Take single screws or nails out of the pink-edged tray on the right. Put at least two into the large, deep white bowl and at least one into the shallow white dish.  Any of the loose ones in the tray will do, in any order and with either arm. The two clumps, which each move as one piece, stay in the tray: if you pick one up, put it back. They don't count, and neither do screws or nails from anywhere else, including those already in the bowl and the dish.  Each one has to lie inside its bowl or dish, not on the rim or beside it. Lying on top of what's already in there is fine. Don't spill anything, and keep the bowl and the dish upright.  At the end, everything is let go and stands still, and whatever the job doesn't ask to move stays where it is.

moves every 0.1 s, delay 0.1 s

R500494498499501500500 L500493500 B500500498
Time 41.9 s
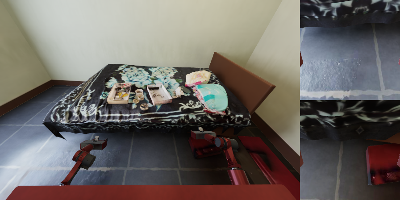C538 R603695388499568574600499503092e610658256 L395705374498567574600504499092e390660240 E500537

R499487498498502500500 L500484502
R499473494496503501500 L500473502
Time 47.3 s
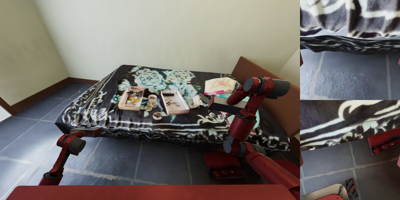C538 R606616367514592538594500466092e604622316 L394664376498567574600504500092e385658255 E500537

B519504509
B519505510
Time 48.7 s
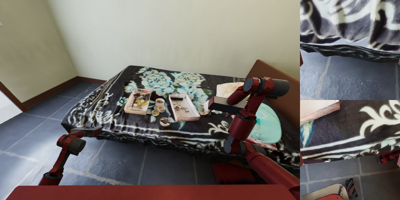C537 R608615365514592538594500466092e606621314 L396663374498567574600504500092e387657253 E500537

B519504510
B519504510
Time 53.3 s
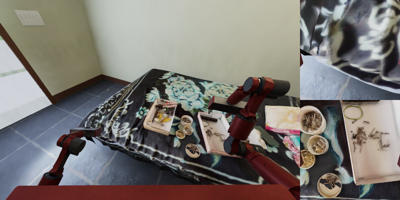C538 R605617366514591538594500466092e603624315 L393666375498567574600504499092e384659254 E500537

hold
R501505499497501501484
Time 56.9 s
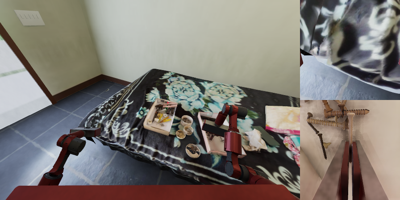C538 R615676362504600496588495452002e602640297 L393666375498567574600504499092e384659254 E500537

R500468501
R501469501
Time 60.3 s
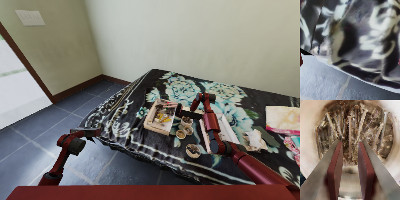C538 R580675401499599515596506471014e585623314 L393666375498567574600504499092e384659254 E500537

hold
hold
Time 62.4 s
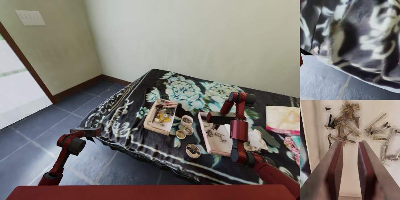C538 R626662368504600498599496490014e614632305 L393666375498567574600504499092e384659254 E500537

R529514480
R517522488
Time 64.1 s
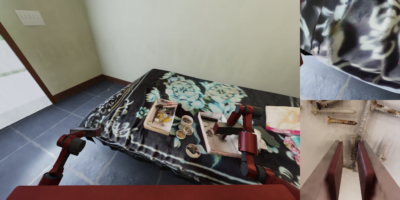C538 R635679361505600497600495492014e619640294 L393666375498567574600504499092e384659254 E500537

R500503500500500500487
R500501500500500500487
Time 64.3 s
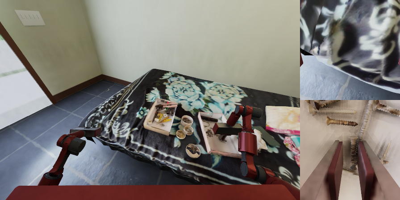C538 R635680361505600497600495492004e619640294 L393666375498567574600504499092e384659254 E500537

hold
hold
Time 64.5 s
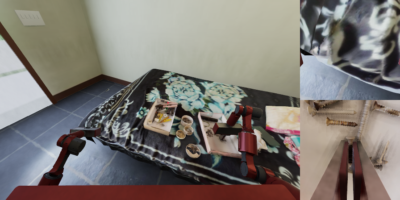C538 R635680361505600497600495492004e619640294 L393666375498567574600504499092e384659254 E500537

hold
R500496500
R500491500
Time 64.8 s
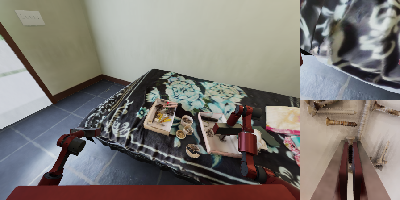C538 R635680361505600497600495492004e619640294 L393666375498567574600504499092e384659254 E500537

R500481500
R500473500
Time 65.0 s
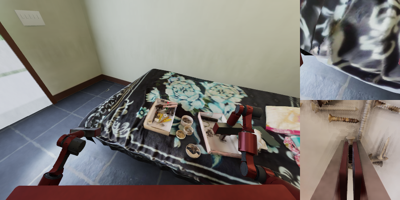C538 R634677361504600496600496492004e619639295 L393666375498567574600504499092e384659254 E500537

R501471501
R501471501
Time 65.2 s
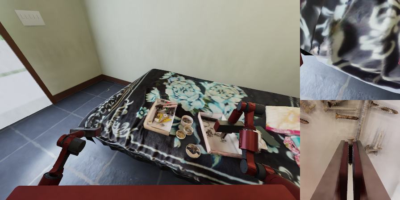C538 R634669361504600497600496492004e620636298 L393666375498567574600504499092e384659254 E500537

R500479501
R500488500
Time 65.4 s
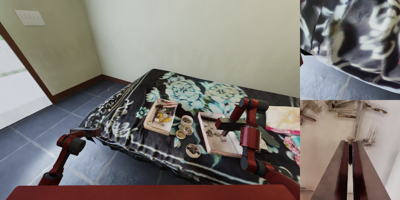C538 R634665361504600497600496492004e621635299 L393666375498567574600504499092e384659254 E500537

R501494500
R501498500
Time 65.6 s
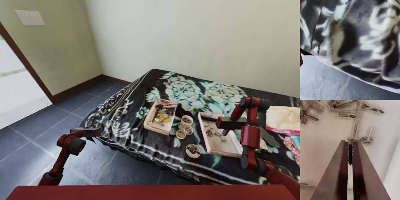C538 R634664361504600497600496492004e621635300 L393666375498567574600504499092e384659254 E500537

hold
hold
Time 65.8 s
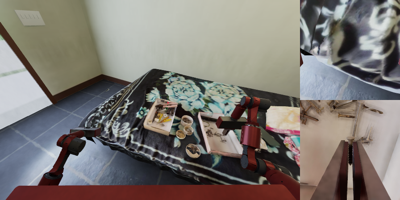C538 R634664361504600497600496492004e621634300 L393666375498567574600504499092e384659254 E500537

R496500503500502501497
R492500506501504501497
R483498513502509501497
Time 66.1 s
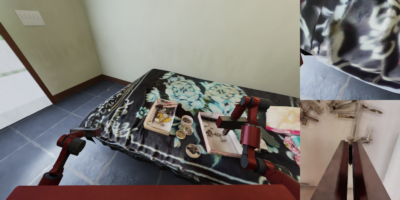C538 R633664362503600497599496489004e619634301 L393666375498567574600504499092e384659254 E500537

R475497520503513501497
R465497527503516502497
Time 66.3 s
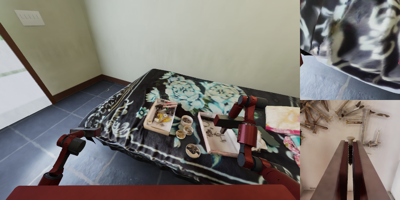C538 R626663368502600499597498474004e613633304 L393666375498567574600504499092e384659254 E500537

R458496532504518503497
R454496534504518503497
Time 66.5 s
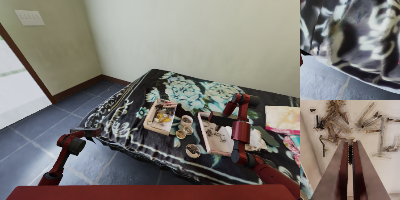C538 R619663373501600502593500463004e607631307 L393666375498567574600504499092e384659254 E500537

R452497535504518502497
R452499536504518502497
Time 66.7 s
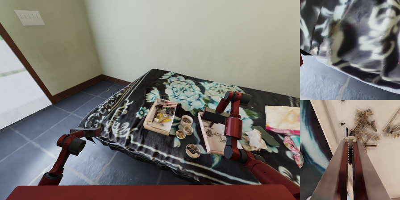C538 R609662381500600505586503450004e599628311 L393666375498567574600504499092e384659254 E500537

R452501536504518503497
R454504534504517503497
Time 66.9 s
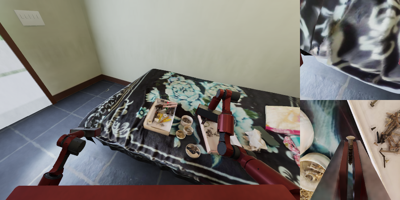C538 R599663389498600508578506438004e592624313 L393666375498567574600504499092e384659254 E500537

R456506533504518502497
R463507527504516502497
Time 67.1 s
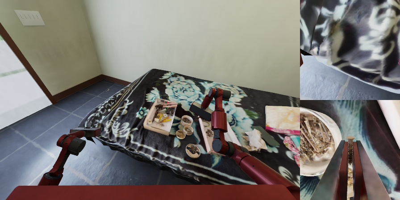C538 R590664396498599511567509427004e586621315 L393666375498567574600504499092e384659254 E500537

R470506521503513502497
R481505514502509501497
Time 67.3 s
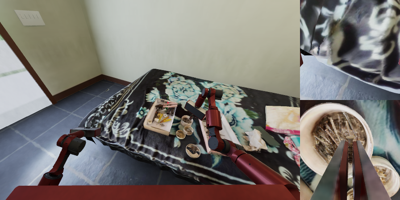C538 R582666401498599514559512420004e582619316 L393666375498567574600504499092e384659254 E500537

R489502509502505500497
R495501504
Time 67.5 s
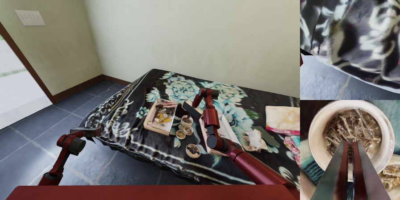C538 R581667403499599515556513418004e580618317 L393666375498567574600504499092e384659254 E500537

hold
hold
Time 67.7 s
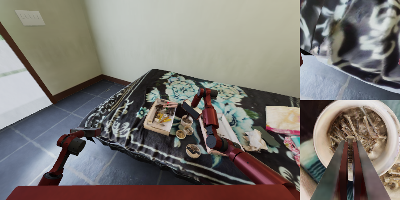C538 R580667403499599515556514418004e580617317 L393666375498567574600504499092e384659254 E500537

hold
R500504500
R500508500
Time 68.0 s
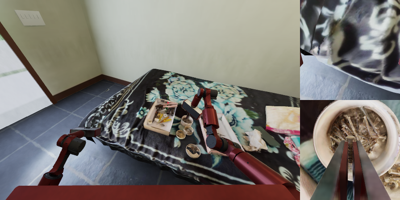C538 R580667403499599516556514418004e580618317 L393666375498567574600504499092e384659254 E500537

R500514500
R501520499
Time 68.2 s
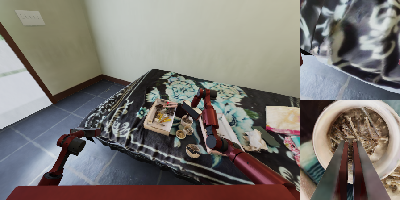C538 R580671403499599516556514418004e580619316 L393666375498567574600504499092e384659254 E500537

R500517499
R500511499
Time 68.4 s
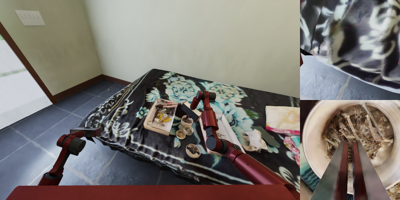C538 R580674403499599516556514418004e580620315 L393666375498567574600504499092e384659254 E500537

R500505500500500501514
R500501500500500501515
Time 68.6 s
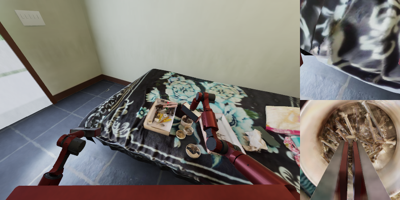C538 R580675403498599516556514418014e580620315 L393666375498567574600504499092e384659254 E500537

hold
hold
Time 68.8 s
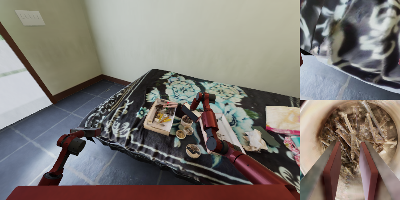C538 R580675403498599516556514418017e580620315 L393666375498567574600504499092e384659254 E500537

hold
hold
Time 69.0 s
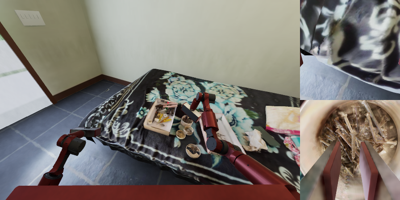C538 R580675403498599516556514418017e580620315 L393666375498567574600504499092e384659254 E500537

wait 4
R500495500
R500489500
R504479498
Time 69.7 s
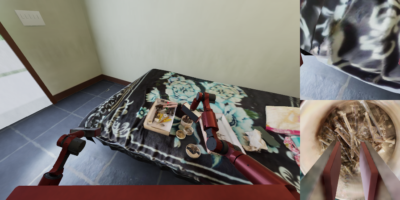C538 R580673403498599515555514418017e580620315 L393666375498567574600504499092e384659254 E500537

R508470497
R519476491499504499500
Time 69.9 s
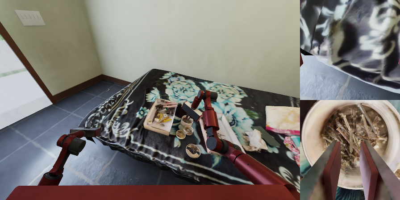C538 R581667402497599515555514418017e581619316 L393666375498567574600504499092e384659254 E500537

R529485485498508499500
R541493479497516500500
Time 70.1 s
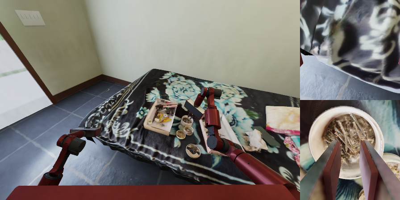C538 R587663399499599514551513415017e582619316 L393666375498567574600504499092e384659254 E500537

R550499474496523500500
R554501472496526500500
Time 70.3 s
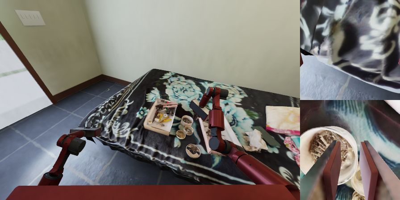C538 R598662393501599511535510407017e586621315 L393666375498567574600504499092e384659254 E500537

R554501471495528500500
R555501471495528500500
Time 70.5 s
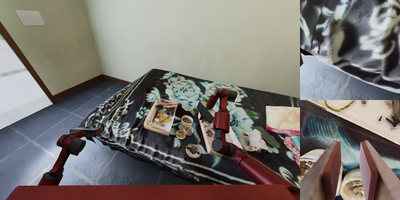C538 R610662387503600507514507401017e590623314 L393666375498567574600504499092e384659254 E500537

R555500471495527500500
R553500471495526500500
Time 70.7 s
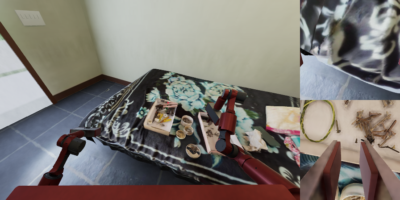C538 R622662381504600503492503400017e595624314 L393666375498567574600504499092e384659254 E500537

R552500472496525500500
R543506478497517500500
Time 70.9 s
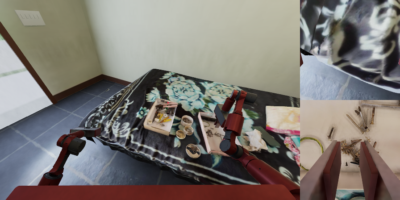C538 R635663374504600498471499404018e602625313 L393666375498567574600504499092e384659254 E500537

R533513483498509500500
R521522489499504500500
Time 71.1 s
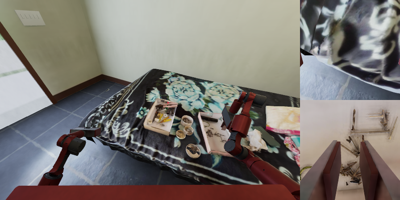C538 R641665371504600497466498406018e605626312 L393666375498567574600504499092e384659254 E500537

R511530494
R504524497
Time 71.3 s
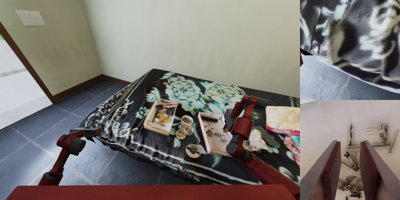C538 R643671370504600497465498406018e606628309 L393666375498567574600504499092e384659254 E500537

R501515498
R500507500
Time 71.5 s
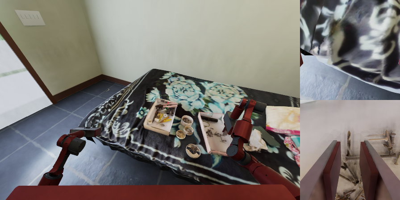C538 R644674369504600496465498406018e606630308 L393666375498567574600504499092e384659254 E500537

hold
hold
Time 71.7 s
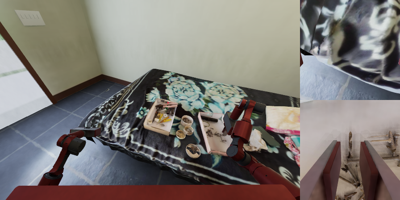C538 R644675369504600496465498406018e606630308 L393666375498567574600504499092e384659254 E500537

hold
R501503500
R503506499501501500500
